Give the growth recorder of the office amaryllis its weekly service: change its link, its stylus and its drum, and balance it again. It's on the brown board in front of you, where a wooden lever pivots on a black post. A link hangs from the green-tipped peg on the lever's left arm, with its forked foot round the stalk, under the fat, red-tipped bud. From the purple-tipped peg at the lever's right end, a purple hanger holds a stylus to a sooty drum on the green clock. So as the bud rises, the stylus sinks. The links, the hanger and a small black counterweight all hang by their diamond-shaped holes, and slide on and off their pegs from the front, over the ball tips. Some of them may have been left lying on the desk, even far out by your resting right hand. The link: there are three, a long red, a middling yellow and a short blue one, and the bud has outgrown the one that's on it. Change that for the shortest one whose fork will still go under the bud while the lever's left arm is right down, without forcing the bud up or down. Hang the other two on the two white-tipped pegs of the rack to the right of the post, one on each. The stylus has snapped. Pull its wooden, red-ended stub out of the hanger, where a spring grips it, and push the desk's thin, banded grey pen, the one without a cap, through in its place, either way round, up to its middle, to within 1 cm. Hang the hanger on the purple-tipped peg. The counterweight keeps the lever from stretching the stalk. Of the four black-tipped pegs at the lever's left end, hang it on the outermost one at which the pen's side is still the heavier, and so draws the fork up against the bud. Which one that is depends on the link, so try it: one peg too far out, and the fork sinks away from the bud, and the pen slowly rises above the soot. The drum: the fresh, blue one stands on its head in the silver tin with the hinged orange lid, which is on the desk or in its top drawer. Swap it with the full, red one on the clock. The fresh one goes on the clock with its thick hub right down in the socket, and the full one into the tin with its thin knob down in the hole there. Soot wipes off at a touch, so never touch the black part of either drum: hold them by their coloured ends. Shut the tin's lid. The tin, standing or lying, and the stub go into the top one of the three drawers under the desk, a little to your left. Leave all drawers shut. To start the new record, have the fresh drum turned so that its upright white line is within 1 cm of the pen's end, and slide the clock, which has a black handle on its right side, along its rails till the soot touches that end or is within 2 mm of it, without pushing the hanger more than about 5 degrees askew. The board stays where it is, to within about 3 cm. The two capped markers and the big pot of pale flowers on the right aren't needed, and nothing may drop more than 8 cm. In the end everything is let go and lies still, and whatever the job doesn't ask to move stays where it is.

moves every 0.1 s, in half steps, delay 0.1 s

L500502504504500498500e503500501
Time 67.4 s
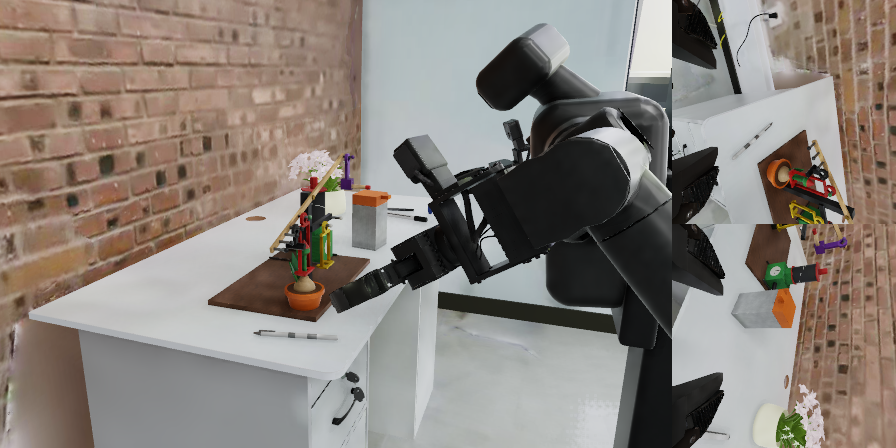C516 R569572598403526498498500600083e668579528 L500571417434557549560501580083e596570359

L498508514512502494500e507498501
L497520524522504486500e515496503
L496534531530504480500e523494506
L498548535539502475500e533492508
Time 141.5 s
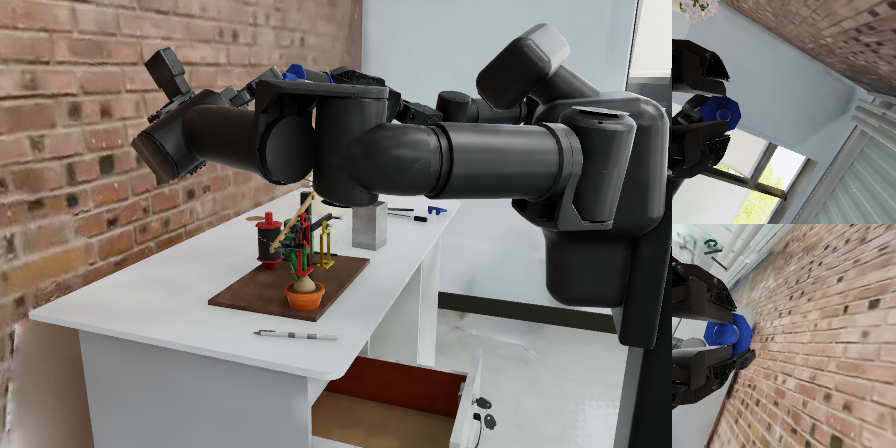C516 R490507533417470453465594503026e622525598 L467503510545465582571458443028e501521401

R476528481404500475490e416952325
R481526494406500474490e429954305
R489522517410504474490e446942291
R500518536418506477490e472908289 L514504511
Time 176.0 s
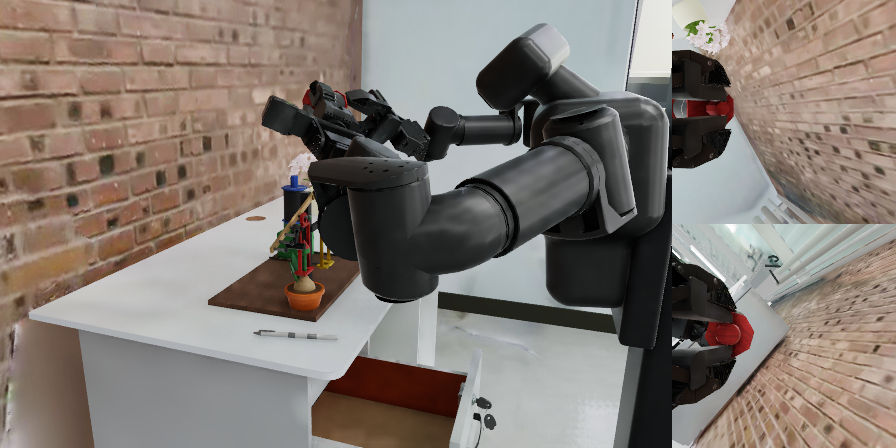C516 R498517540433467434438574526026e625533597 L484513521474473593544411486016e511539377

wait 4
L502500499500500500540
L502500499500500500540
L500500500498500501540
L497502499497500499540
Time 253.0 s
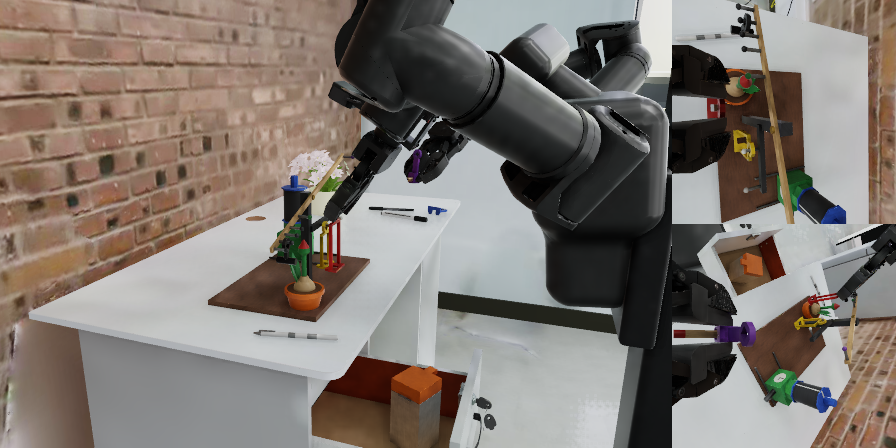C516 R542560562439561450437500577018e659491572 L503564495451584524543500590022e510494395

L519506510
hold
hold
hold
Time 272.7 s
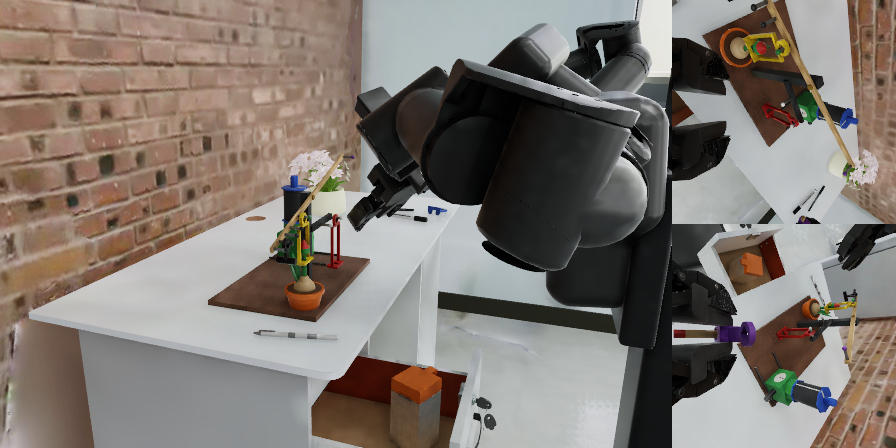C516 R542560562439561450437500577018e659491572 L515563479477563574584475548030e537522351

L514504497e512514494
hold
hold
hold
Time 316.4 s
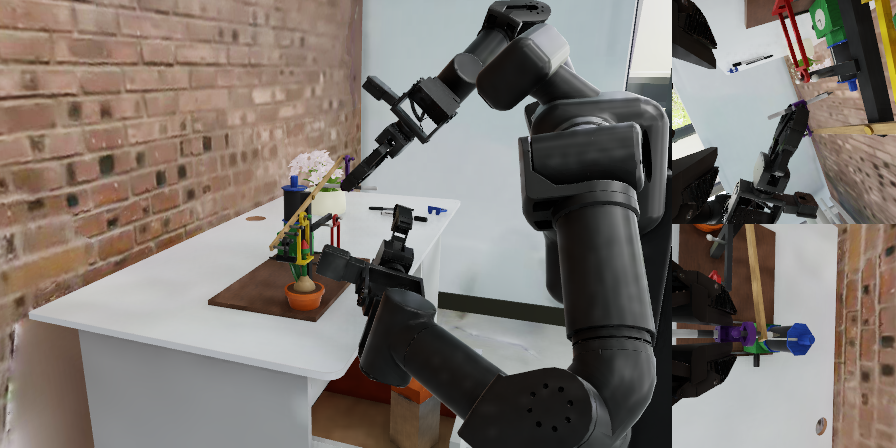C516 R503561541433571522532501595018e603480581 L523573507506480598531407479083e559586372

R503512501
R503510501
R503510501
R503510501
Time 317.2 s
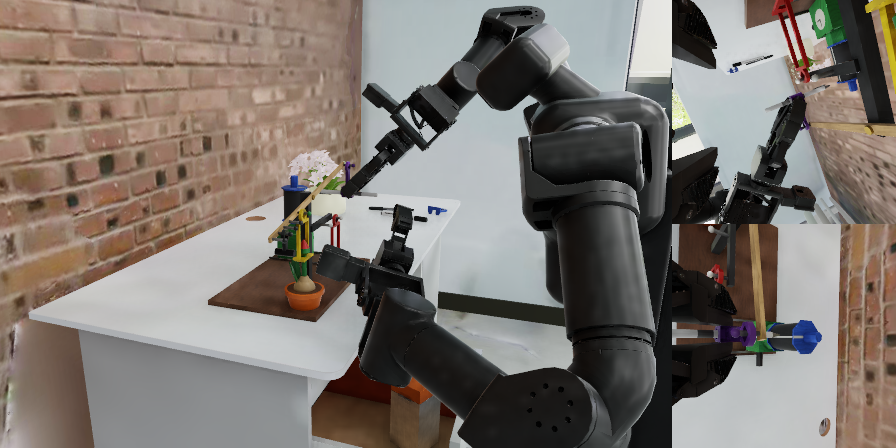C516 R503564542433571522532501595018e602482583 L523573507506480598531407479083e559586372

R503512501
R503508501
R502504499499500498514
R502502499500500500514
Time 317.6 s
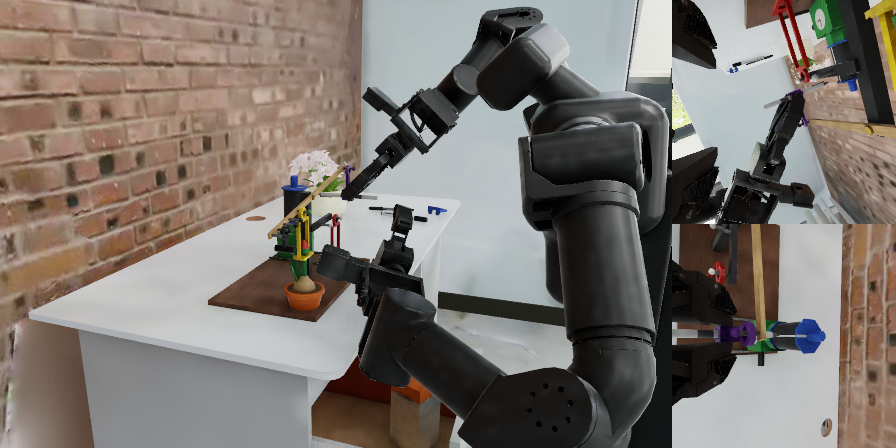C516 R503566542434571522532501595019e601483583 L523573507506480598531407479083e559586372

R502502499500500500512
R502502499500500500506
hold
hold
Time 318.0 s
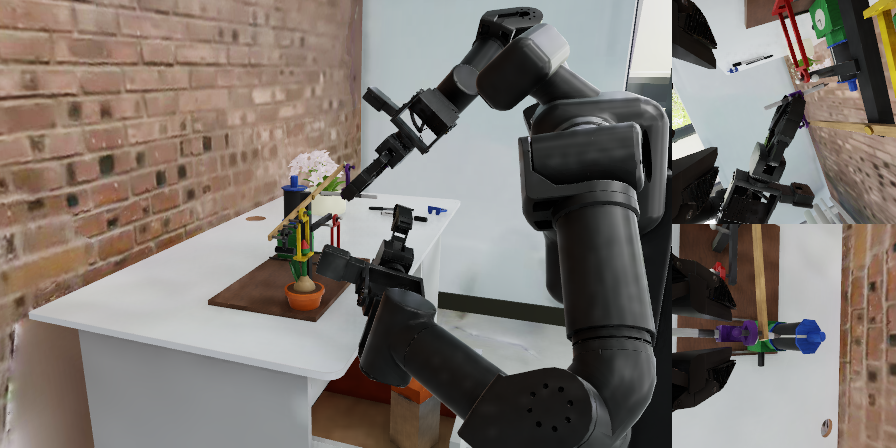C516 R503566542433571522532501595031e601483583 L523573507506480598531407479083e559586372

hold
hold
hold
hold
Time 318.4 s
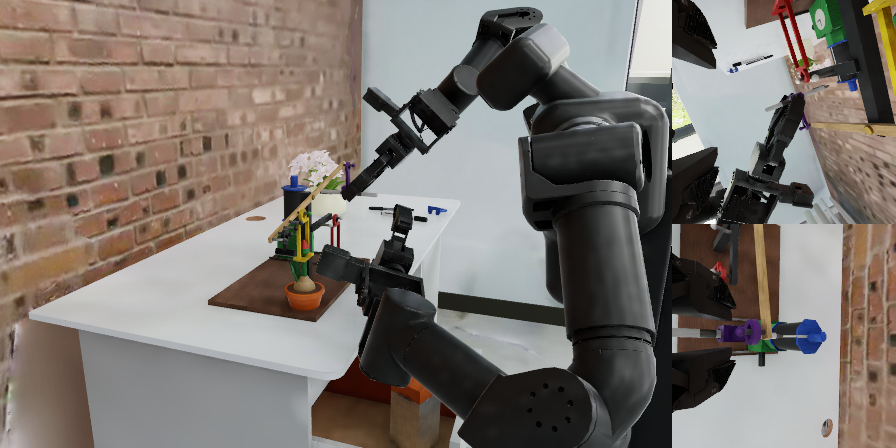C516 R504566542433571522532501595031e601483583 L523573507506480598531407479083e559586372

hold
hold
hold
hold
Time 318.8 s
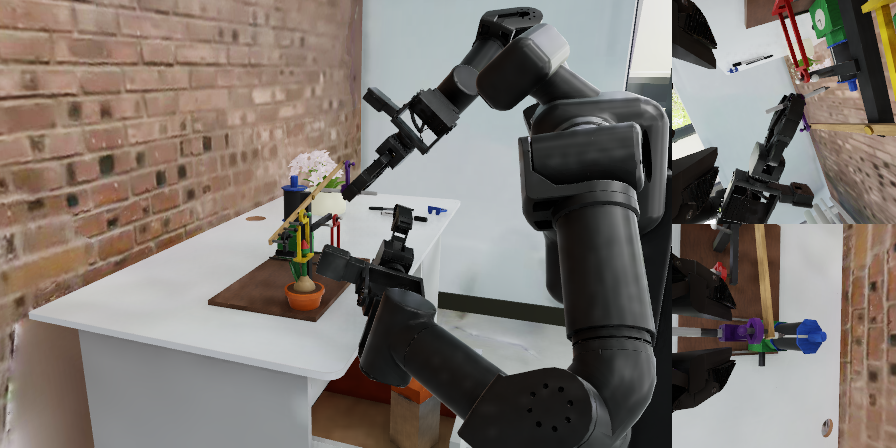C516 R504566542433571522532501595031e603483583 L523573507506480598531407479083e559586372

R520476494e524498503
R556436482e565496507
R561424475e573496505
R528454481e538498500
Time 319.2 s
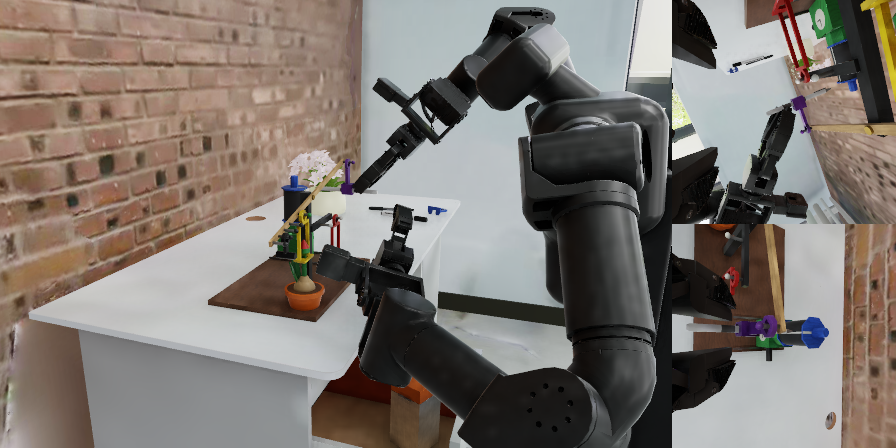C516 R512557540434572522533501594031e608483584 L523573507506480598531407479083e559586372

R505486493
hold
hold
hold
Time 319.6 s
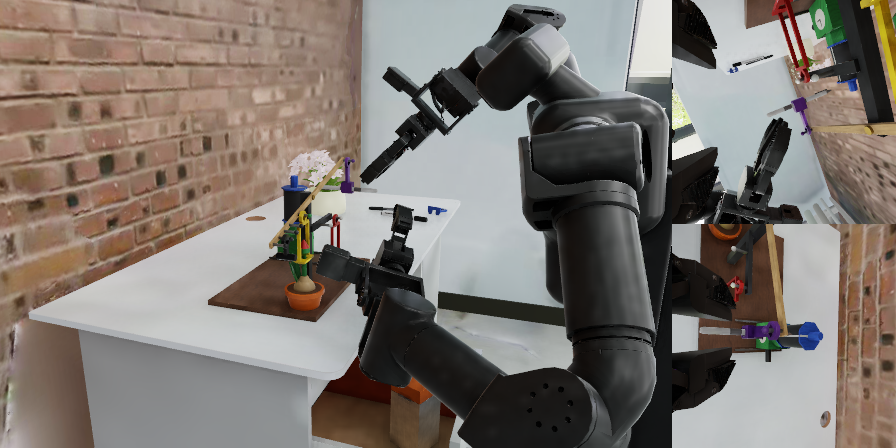C516 R513556539434571522532501595031e612483584 L523573507506480598531407479083e559586372

hold
hold
hold
hold
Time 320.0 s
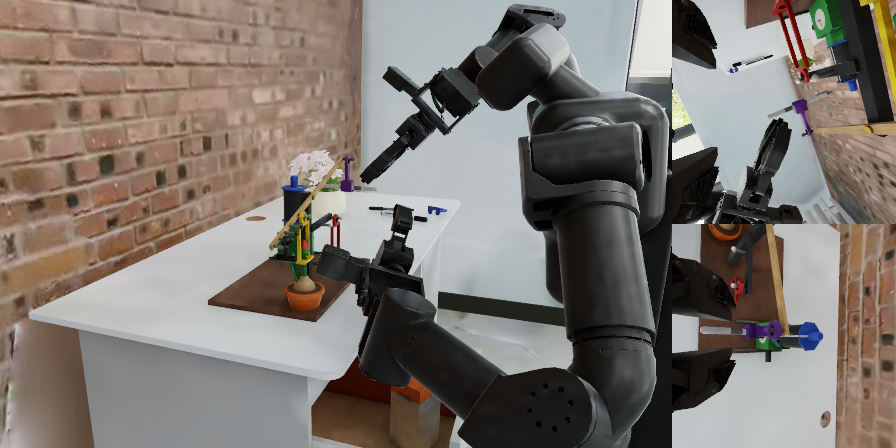C516 R513556539433571522532501595031e612483584 L523573507506480598531407479083e559586372

hold
hold
hold
hold
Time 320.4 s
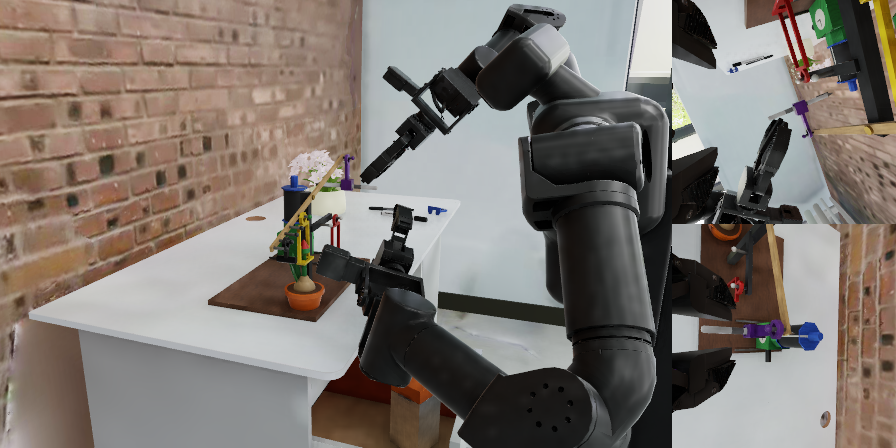C516 R513556539433571522532501595031e612483584 L523573507506480598531407479083e559585372

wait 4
L492502493496498502500e498492492
L467502476485490506500e491472469
L443502455471482508500e482444444
L435496444463480512500e472420429
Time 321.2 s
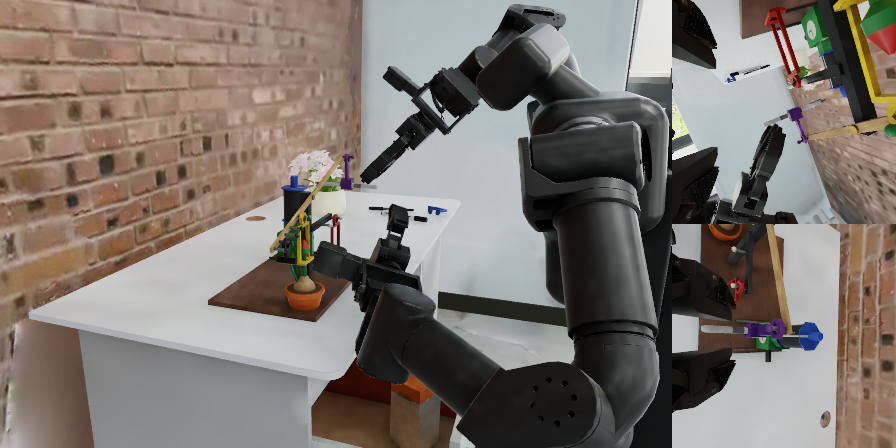C516 R513556539433571522532501595031e612483584 L517574503500491600535407492083e557579366

L443492442458482515500e465402428
L460488449455484514500e463394438
L477488460457488513500e466396452
L494492471466494509500e470414468
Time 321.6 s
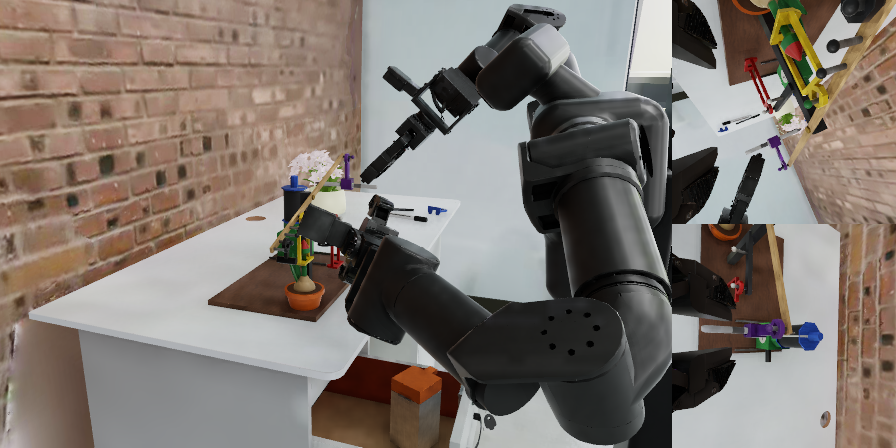C516 R513556539433571522532501595031e612483584 L507572492487522597542413526083e551561354

L501496484479498507500e482446482
L502500495492500502500e493478495
hold
hold
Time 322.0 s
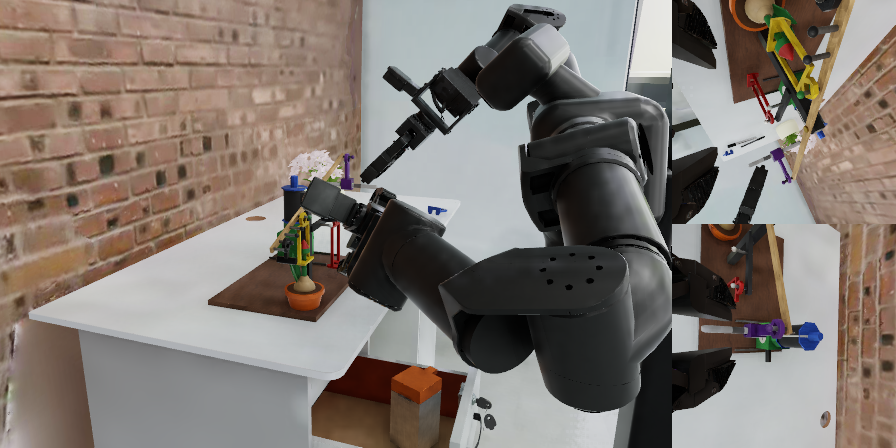C516 R513556539433571522532501595031e612483584 L507571490485531594544417534083e547552351

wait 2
L495504496496498502500e499494498
L480514483487494505500e495478494
L461524468474488507500e488458490
L447526453463482510500e483440489
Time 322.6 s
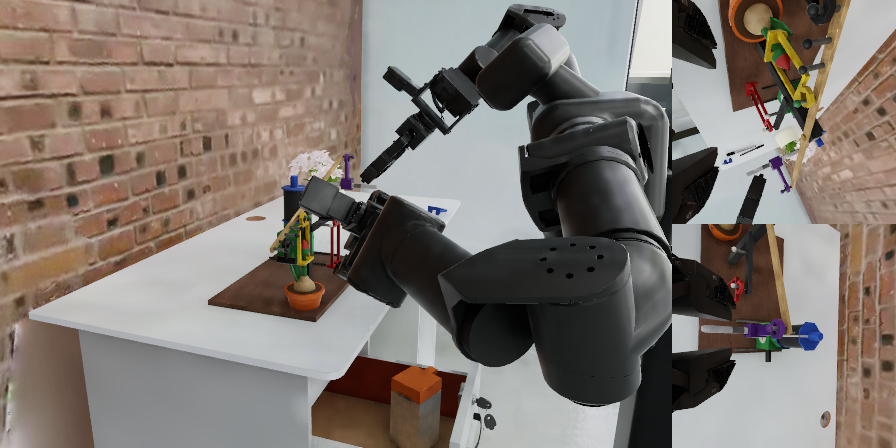C516 R513556539433571522532501595031e612483584 L502574486480539590544422544083e546547350

L438524442455480514500e476424492
L438518437450480517500e470414498
L443508437447480520500e462408509
L451494444450482521500e458406519
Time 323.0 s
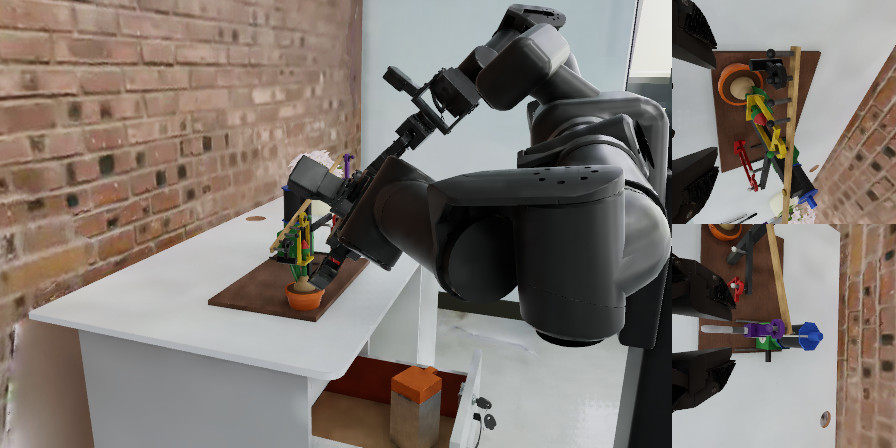C516 R513556539433571522532501595031e612483584 L489579473461565565542449575083e539531351

L465486455451484519500e452410529
L477478465454486519500e449418540
L490474480458492519500e450430546
L499474489465494516500e455442548
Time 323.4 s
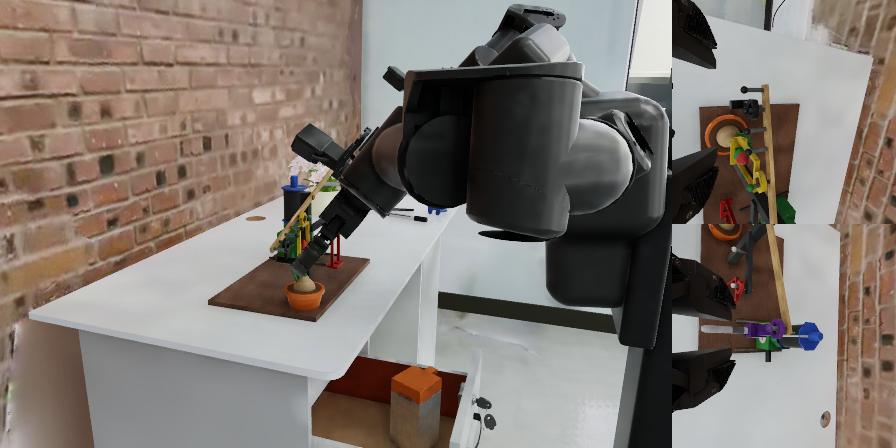C516 R513556539433571522532501595031e612483584 L482575464445576535536484592083e531515357

L505474497472496512500e464456543
L510480502480498508500e473470534
L509488504489500506500e483484520
L504496503e495494507
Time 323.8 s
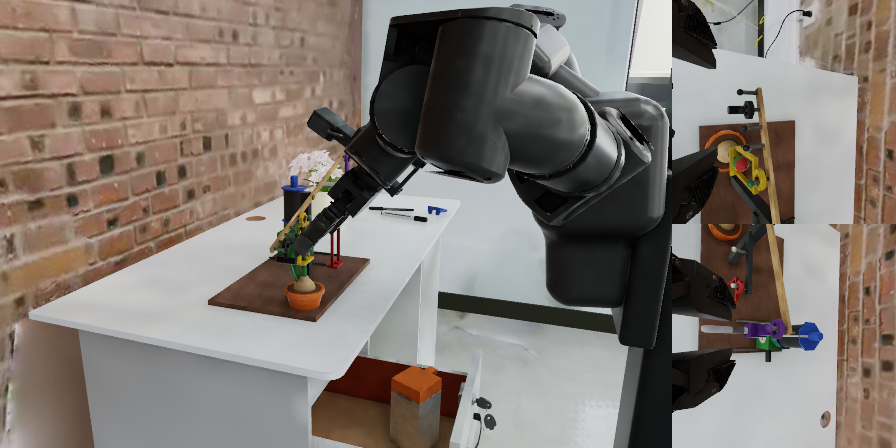C516 R513556539433571522532501595031e612483584 L483571463439576522534500594083e524507364

hold
hold
hold
hold
L498504501500500500460
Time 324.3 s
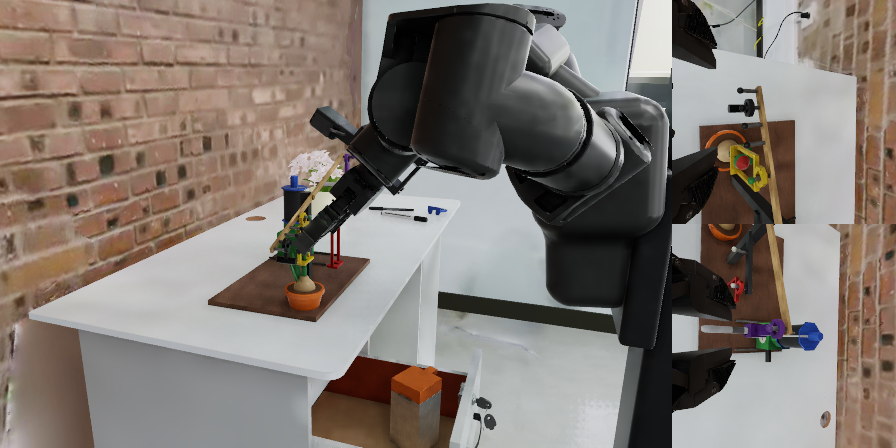C516 R513556539433571522532501595031e612483584 L483571463439576522535501594083e524507365

L495508503502500499460
L493510504502500499460
L492510502502498499460
L492508502502498499474
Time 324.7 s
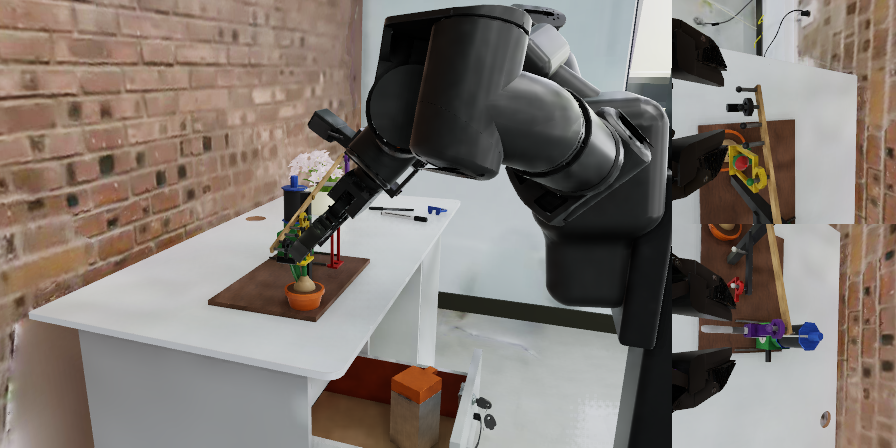C516 R513556539433571522532501595031e612483584 L482572464439576523535500594039e523507365

L492508502500500500485
L492506502501500502493
L496506500
L496506502
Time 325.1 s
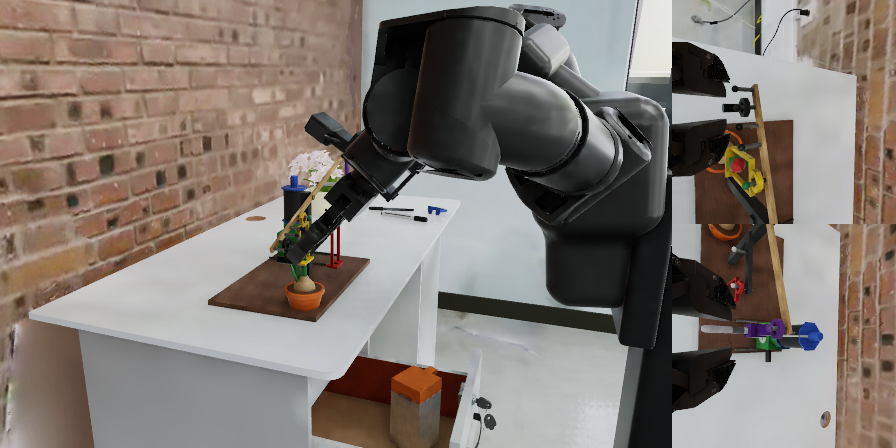C516 R513556539433571522532501595031e612483584 L481573464438575523534500594025e523507365

L496508502
L494508501
L494508501
L494508501
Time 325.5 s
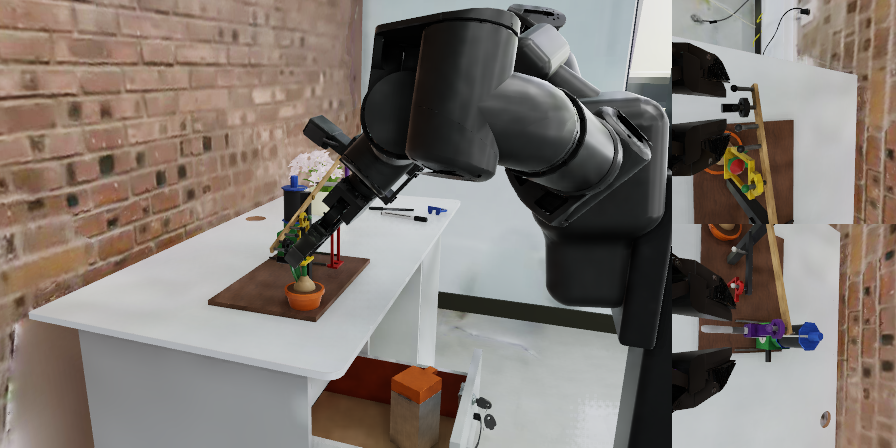C516 R513556539433571522532501595031e612483584 L480575465439575523534499594025e522507366

L494508501
L494508501
L496504502500500500475
L498502501500500500475
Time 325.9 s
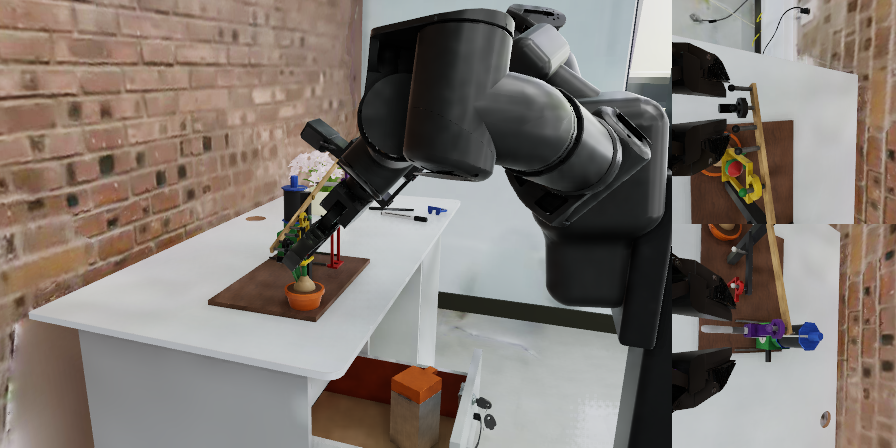C516 R513556539433571522532501595031e612483584 L480576465439575523535500594018e522508366

L498500501502500499483
L498500501502500499490
L497500499500500500490
L500500500500498500490
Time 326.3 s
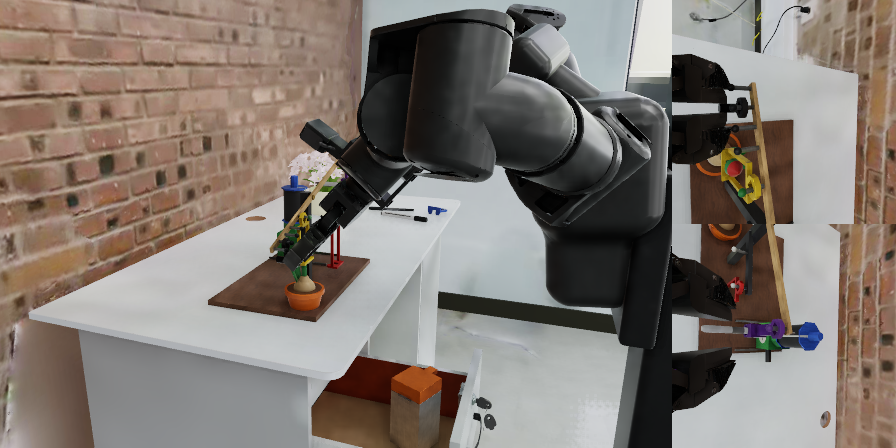C516 R513556539433571522532501595031e612483584 L479576465439575523535499594011e522508366

hold
hold
hold
hold
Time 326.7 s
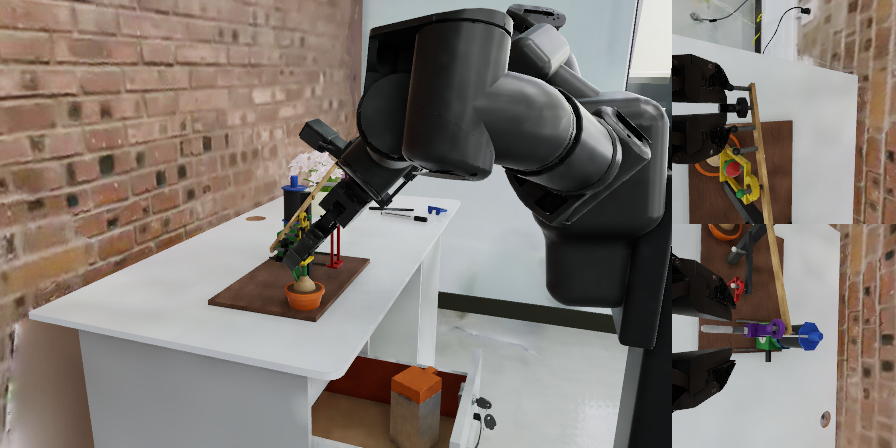C516 R513556539433571522532501595031e612483584 L479576465439575523534499594011e522507366

hold
L499490498
L497478495
L494474497
L492472497
L495470496
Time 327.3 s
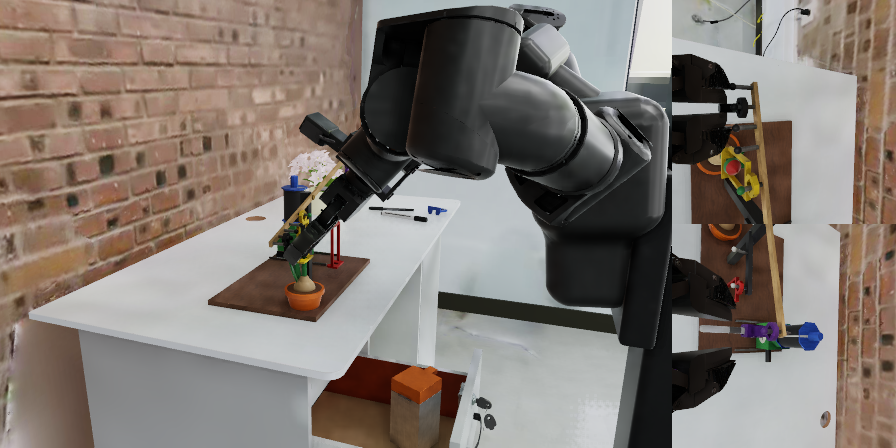C516 R513556539433571522532501595031e612483584 L480572464439576523534499594011e523507365

L494474497
L493484499
L495494498
L495496498
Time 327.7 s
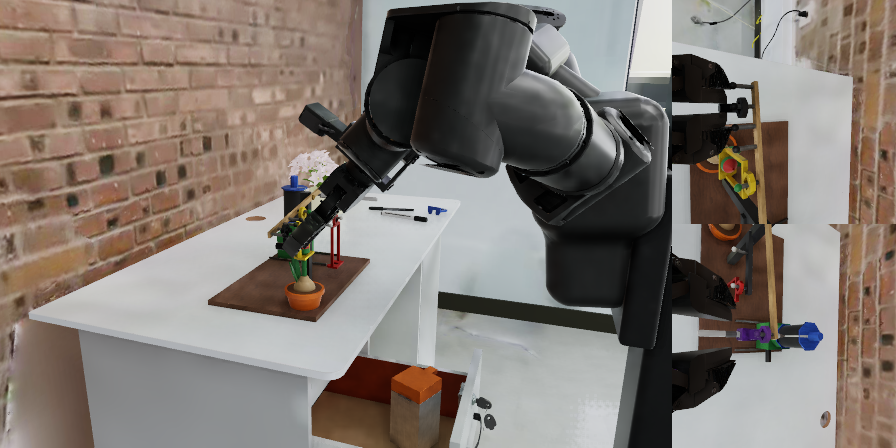C516 R513556539433571522532501595031e612483584 L479570464439576523534499594011e524506365

L496496500
L496496500
L496496500
L496496500
L496496500
L497496499
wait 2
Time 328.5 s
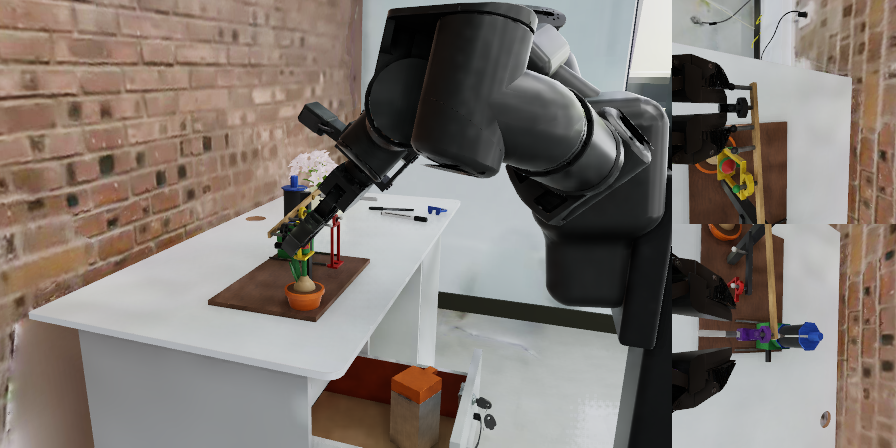C516 R513556539433571522532501595031e612483584 L479569464439576523534499594011e524506364

hold
L504498498
L507498496
L512500496
L512500496
L510500497
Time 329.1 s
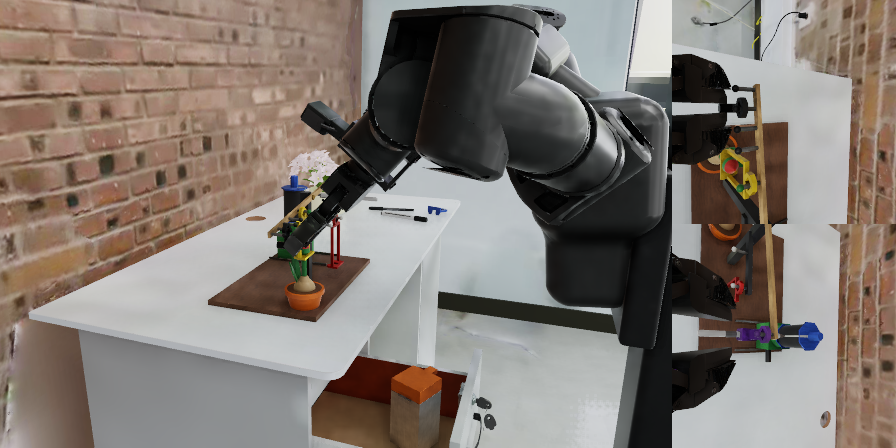C516 R513556539433571522532501595031e612483584 L481569463439575523534499594011e525507364

L506500499
L506500499
L508500498
L510500497
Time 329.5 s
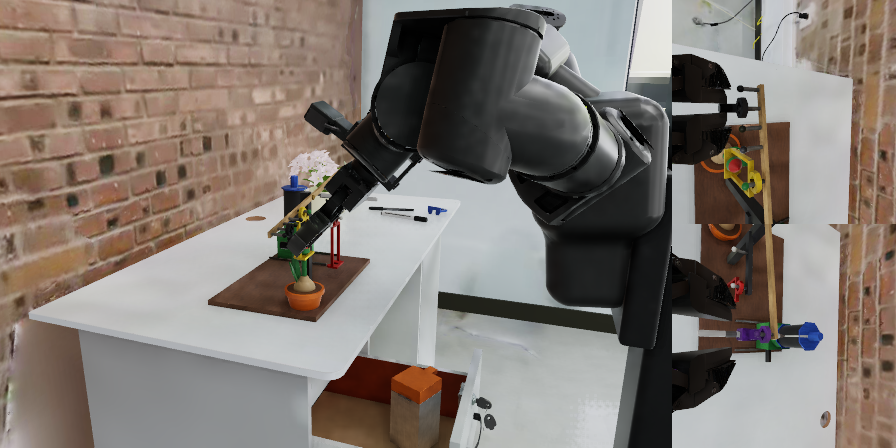C516 R513556539433571522532501595031e612483584 L482569463439575523534499594011e525507363

L510502497
L510502497
L510500497
L510500497
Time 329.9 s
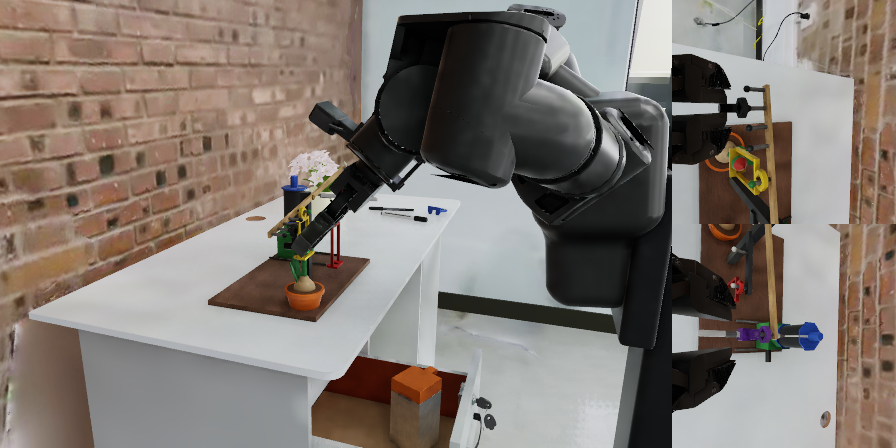C516 R513556539433571522532501595031e612483584 L483569462438575523534499594011e526508362

L510502497
L508502498
Le504490500
Le503490501
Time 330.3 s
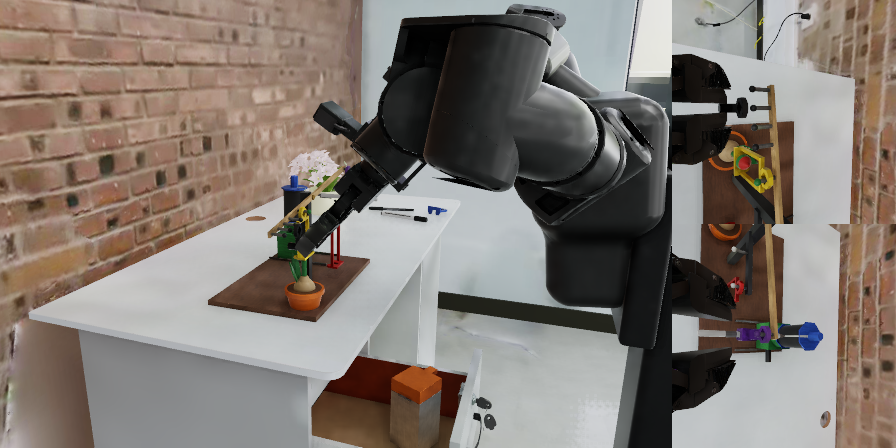C516 R513556539433571522532501595031e612483584 L485569461438575523534499594011e526508362

hold
hold
hold
L506500511497502499490e489484514
L510496528492502502490e473458543
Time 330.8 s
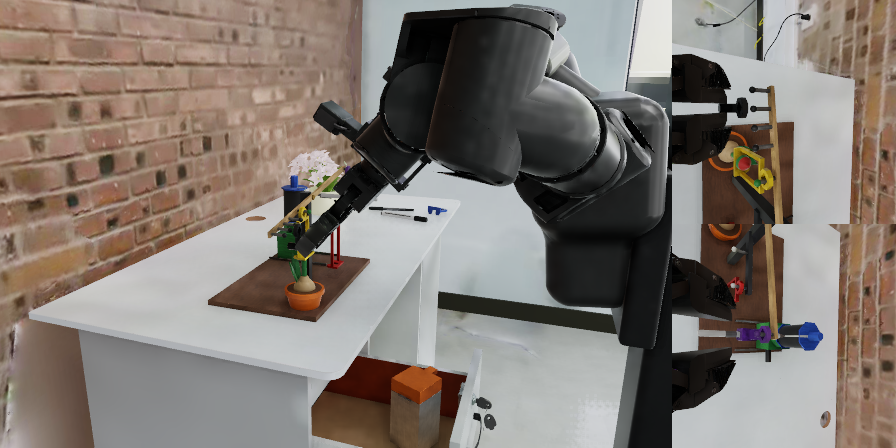C516 R513556539433571522532501595031e612483584 L485569462439576522534500594011e525505364

L513496534491502505490e468452552
L507500519e483476529
L505502504
hold
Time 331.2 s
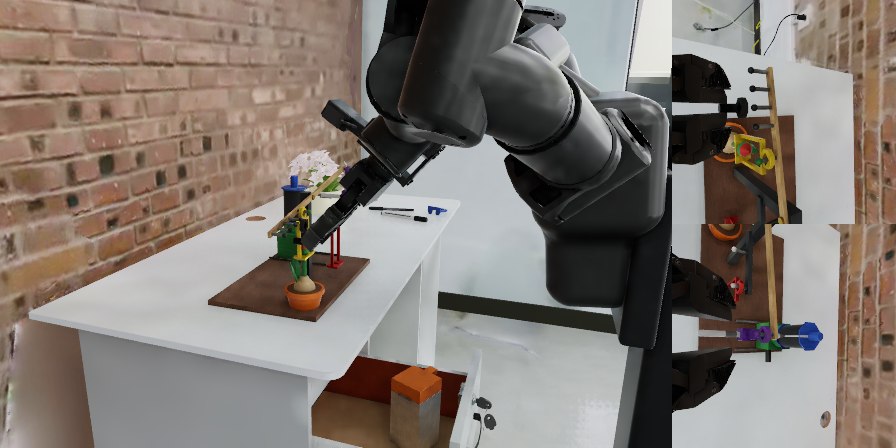C516 R513556539433571522532501595031e612483584 L487568466437575520535504594011e522500369

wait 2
L496502502501500497490
L493502504
L488500504503498496490
L490500503
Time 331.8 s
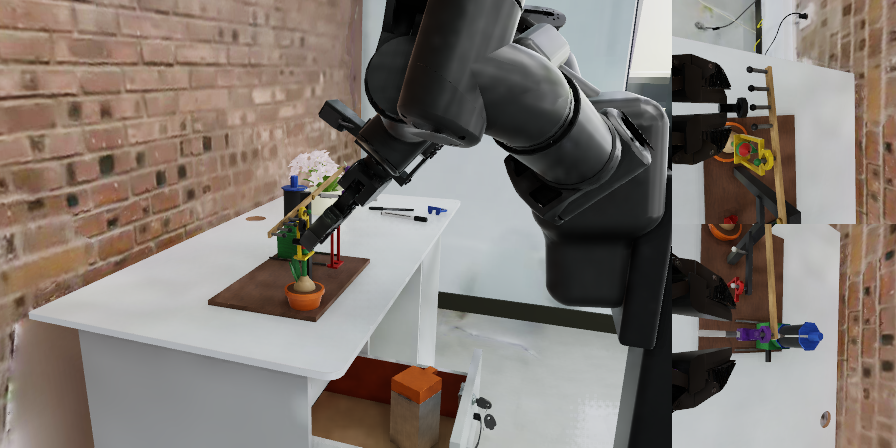C516 R513556539433571522532501595031e612483584 L486569467439576520535503594011e522500370

L493500504
L493500504
L491500505
L490498503
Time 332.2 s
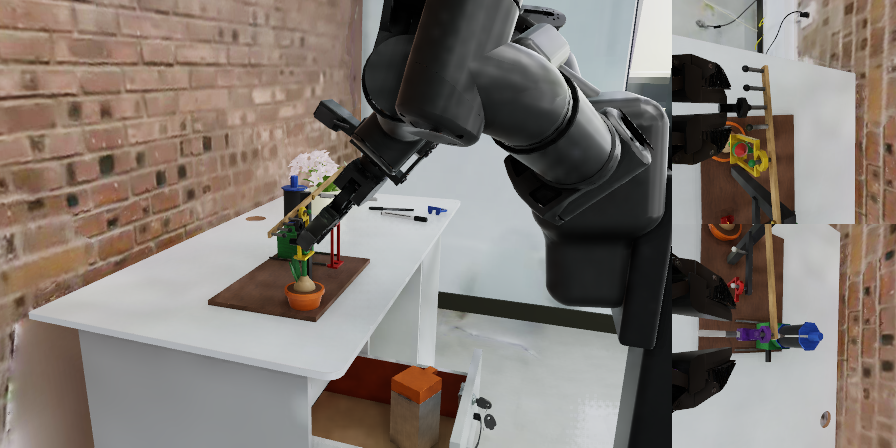C516 R513556539433571522532501595031e612483584 L484569467439577521534502594011e522500370

L490500503
L493500504
L493500504e504488503
L490500503e504488503
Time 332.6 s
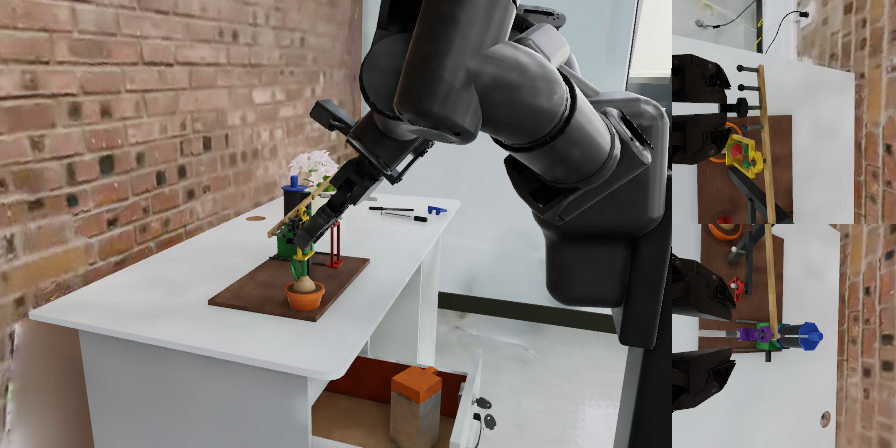C516 R513556539433571522532501595031e612483584 L483569468439577521535502594011e521499371

L489498501
L490498503
L492500502
L496500500
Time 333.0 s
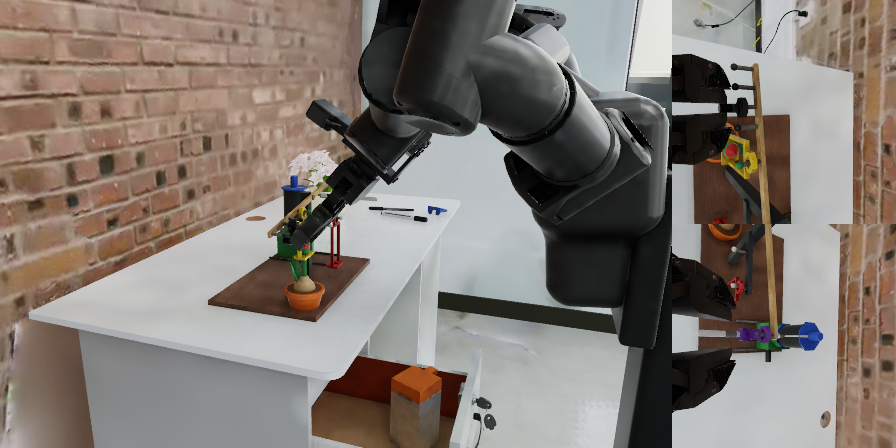C516 R513556539433571522532501595031e612483584 L482568468439577521534502594011e521498372

hold
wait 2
L496502502503500501490
L494504501505500502490
L497506499503500501514
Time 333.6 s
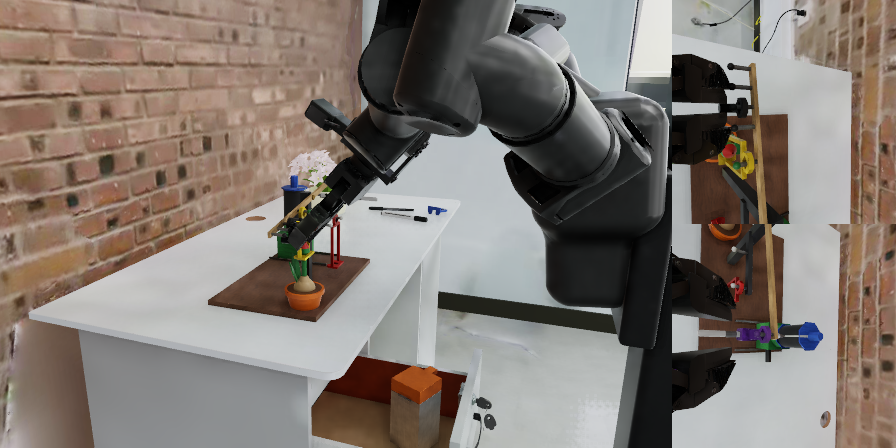C516 R513556539433571522532501595031e612483584 L481568469438576522534501594011e521498371

L504504498500500500514
L503502501500500500512
L503502501500500500506
hold
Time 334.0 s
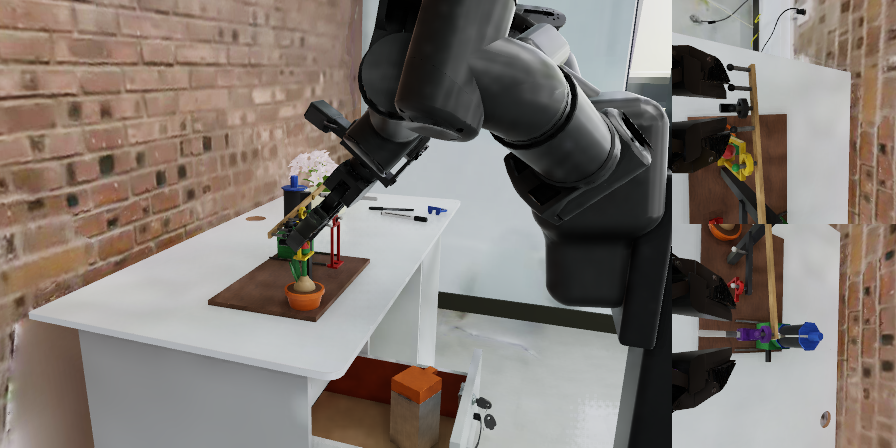C516 R513556539433571522532501595031e612483584 L481569469438575522534500594023e521499371

hold
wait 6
L507492496e506500495
L519476493e513498486
L521468493e517496485
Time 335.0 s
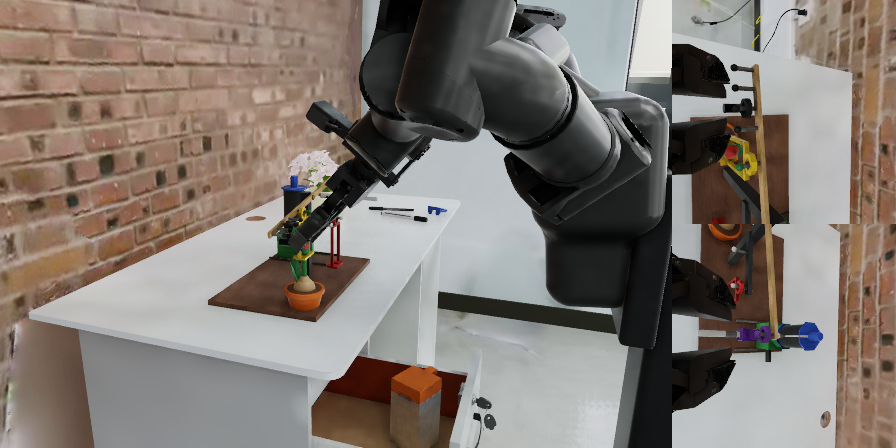C516 R513556539433571522532501595031e612483584 L483568468439576521534501594023e522499370

L511478499e511498490
L502490499
hold
hold
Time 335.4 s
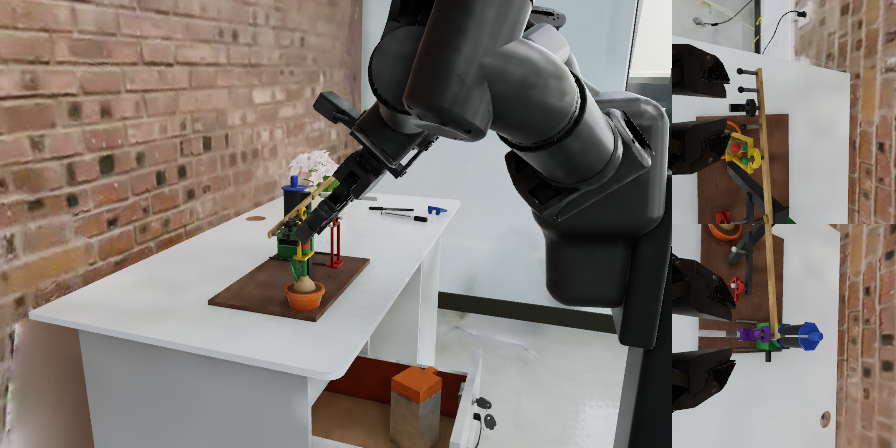C516 R513556539433571522532501595031e612483584 L484565467438576522534501594023e523499369

hold
hold
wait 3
R509504518495506496500e512512510
R529512548488516486500e536540526
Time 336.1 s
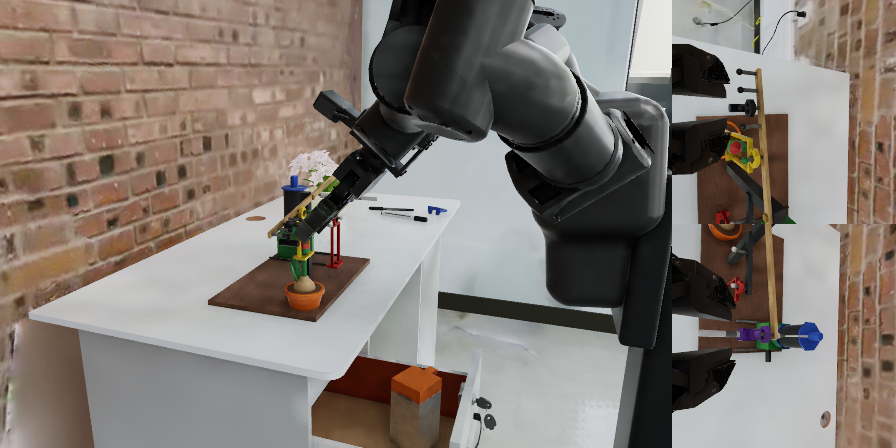C516 R514556540435573522533501594031e614485586 L484565467438576522534500594023e524499369

R544518563482520478500e550560535
R535514545482514482500e541552526
R513504520492506493500e519524510
R503500505
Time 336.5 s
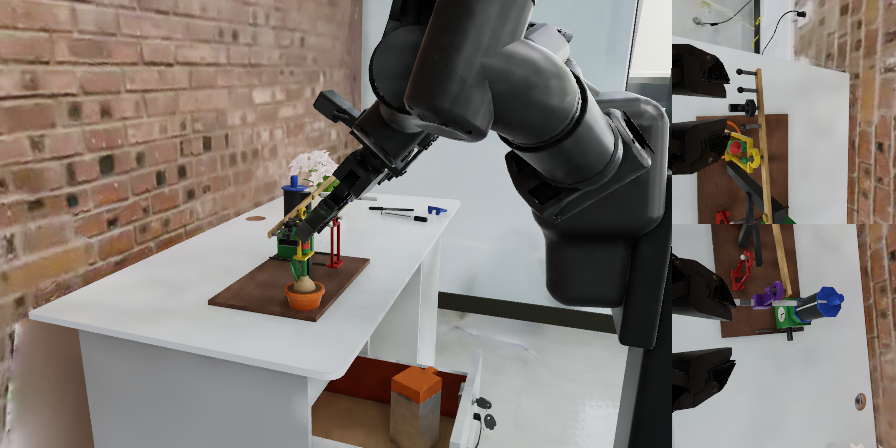C516 R521559549446582520543506590031e620492590 L484565467438576522534500594023e524499369

hold
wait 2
R495498512498506501500e504504503
R482496548493520504500e505512504
R469496597487540505500e509520509
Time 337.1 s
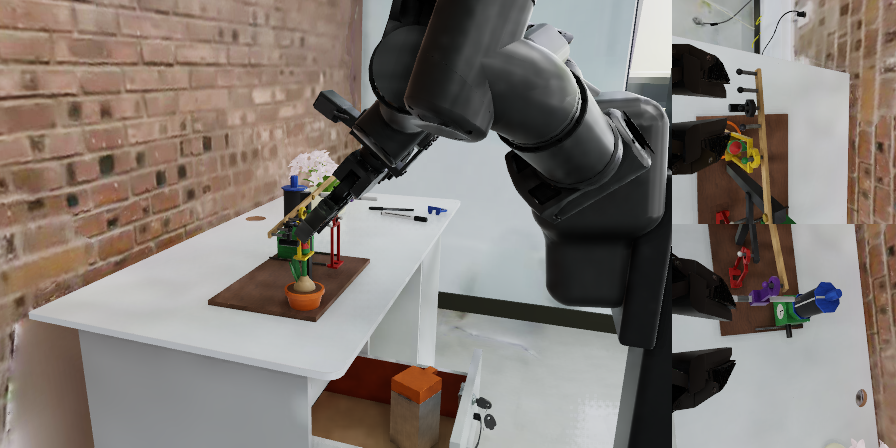C516 R519558552446582521548509587031e621494591 L484565467438576522534500594023e524499369

R464500649483558502500e508528512
R476514693480574501500e509534513
R502536726479586499500e512540514
R542560746479592495500e516544514
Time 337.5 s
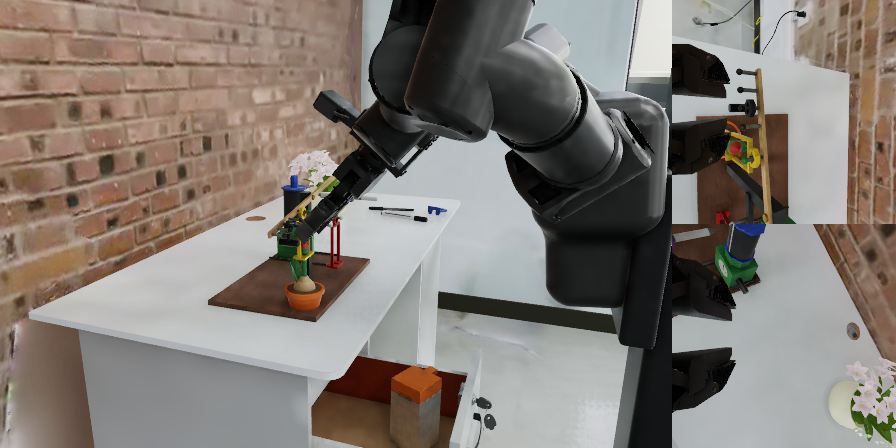C516 R515561589460585535584519551031e623501593 L484565467438576522534500594023e524499369

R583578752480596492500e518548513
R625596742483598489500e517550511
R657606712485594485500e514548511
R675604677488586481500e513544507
